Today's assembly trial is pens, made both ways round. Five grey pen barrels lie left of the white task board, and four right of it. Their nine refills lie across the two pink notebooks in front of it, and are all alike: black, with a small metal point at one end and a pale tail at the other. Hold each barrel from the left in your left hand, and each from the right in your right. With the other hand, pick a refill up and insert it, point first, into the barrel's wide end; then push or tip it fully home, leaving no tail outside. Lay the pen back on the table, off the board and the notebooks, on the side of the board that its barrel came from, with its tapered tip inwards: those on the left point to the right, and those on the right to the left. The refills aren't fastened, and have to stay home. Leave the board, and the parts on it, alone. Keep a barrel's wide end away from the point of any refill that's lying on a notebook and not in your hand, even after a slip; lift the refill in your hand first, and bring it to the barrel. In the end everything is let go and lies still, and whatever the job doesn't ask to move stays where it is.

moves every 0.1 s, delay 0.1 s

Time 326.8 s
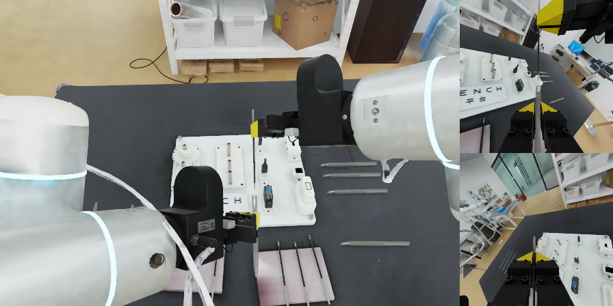C549 R510591342435558549576549543003e659537270 L511615315564559550577450460008e382514266

hold
R499500497
R499501494
R500504493
R501506493
R501506495
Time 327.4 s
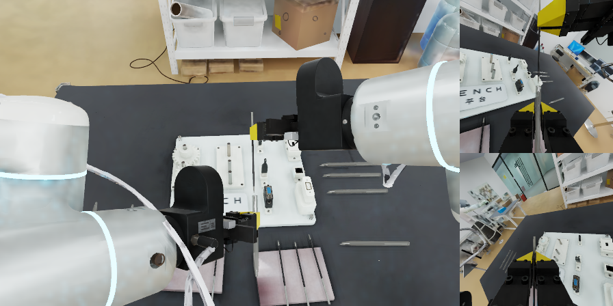C549 R510592340435558549576549543003e660538269 L511615315564559550577450460008e382514266

R500504496
R500504496
R500504496
R501505496
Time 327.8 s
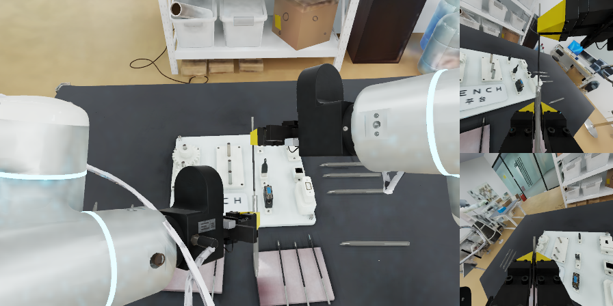C549 R510593338435558549576549543003e661539269 L511615315564559550577450460008e382514266

R501505495
R500504496
R500502498
hold
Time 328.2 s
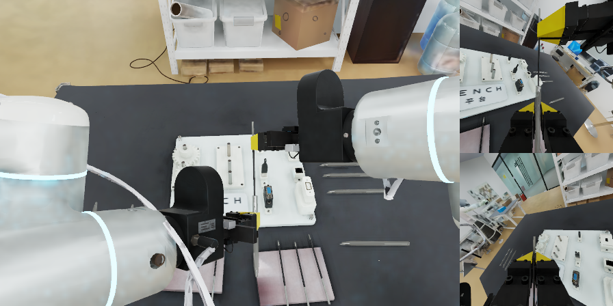C549 R510594337435558549576549543003e661540269 L511615315564559550577450460008e382514266

hold
R501507493
R501513486
R501519478
R500522475
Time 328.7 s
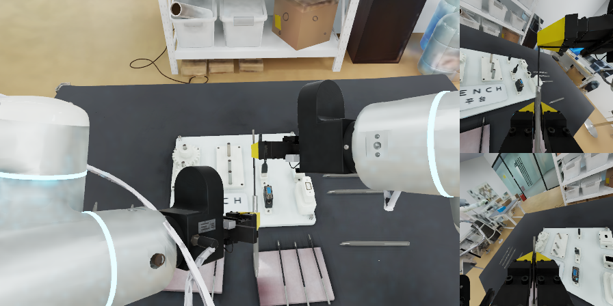C549 R510598333435558549576549543003e663542269 L511615315564559550577450460008e382514266

R500520476
R500517479
R501509488
R500504495
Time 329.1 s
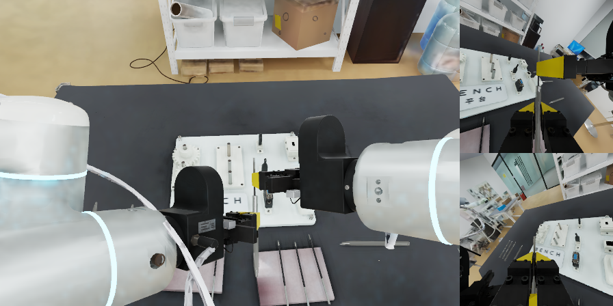C549 R510604325435558549576549543003e665547269 L511615315564559550577450460008e382514266

hold
hold
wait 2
R500500500500500499514
R500500500500500500512
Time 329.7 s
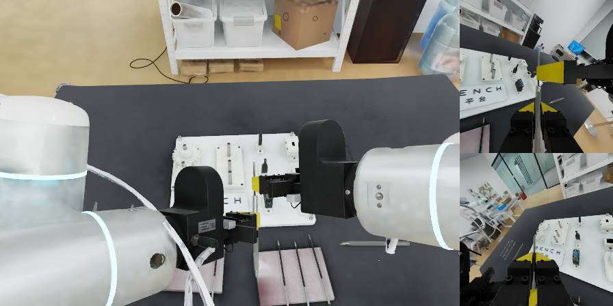C549 R510604325435558548576549543006e666547268 L511615315564559550577450460008e382514266

R506496495500500499508
R513493491499500498500
R524502483499501488500 L491500501499498500494
R531513476499502479500 L483500502499496500494
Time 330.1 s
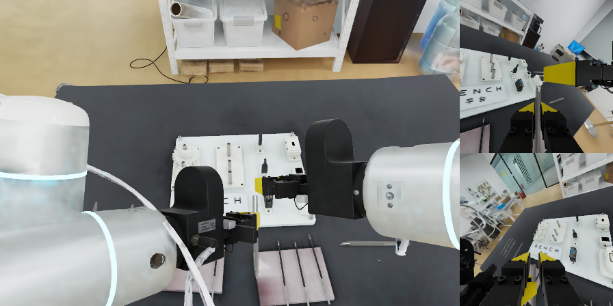C549 R515604323439563548579545541013e666540263 L511615315564559550577450461008e380513265

R530522468500489474500 L466502509492482500494
R526529466500476473500 L455505514486469500494
R522528477499471479500 L454502515484461497494
R516521481498468485500 L459501516483457494494
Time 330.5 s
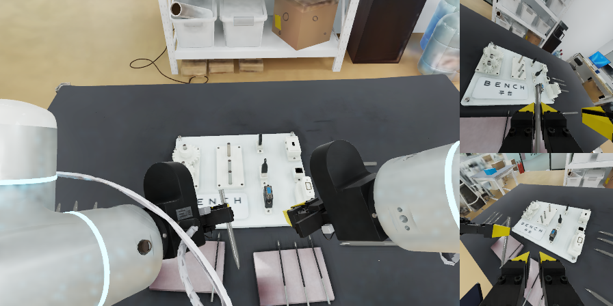C549 R526615313453582533574516565013e663524255 L494618322541568560583445505008e375510258

R512516486498468489500 L463499518484458492494
R508511487499468490500 L463500520485458491494
R506508487500463490500 L457503525484459491494
R502504488501458491500 L455502529484461491494
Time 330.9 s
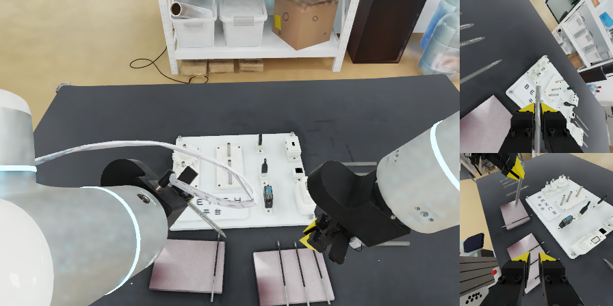C549 R533624308458591507534508594013e659519254 L478620329512581558554445564008e373508252

R500500492502455491500 L446505535482464492494
R500501495504452491500 L441508537480468493494
R500501498505452492500 L435509540476474495494
R501504497505452492500 L435510540473480496494
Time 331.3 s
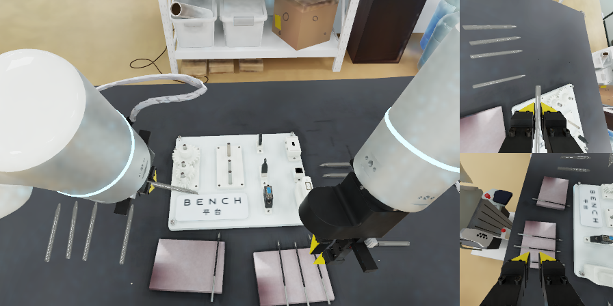C549 R537627303476596487464504593013e656521259 L458622340500595532515468594008e370510252

R502505497507452493500 L442520537477485497494
R502506496508452494500 L452531532480489498494
R503509494509451495500e488497509 L469548518485494499494
R503511493510451496500e491496505 L481555514491496499494
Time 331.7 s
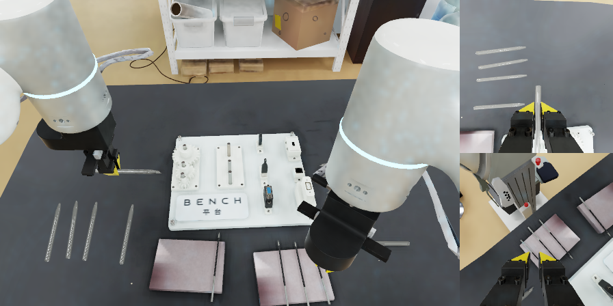C549 R539630303494599489411500545013e653523264 L440632352500600505500495600008e367517258

R506514491509458497500 L491549503494498500494
R507516489507463498500 L496537500497499500494
R506516492504476499500 L499520500
R506515493501487500500 L499512499
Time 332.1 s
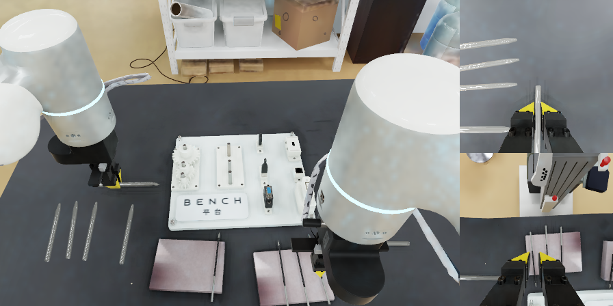C549 R541634301500600500400500494013e652523265 L438646353500600500498500600008e368524265

R504510497500495500500 L499505500
R503506498 L499503500
R501502499
hold
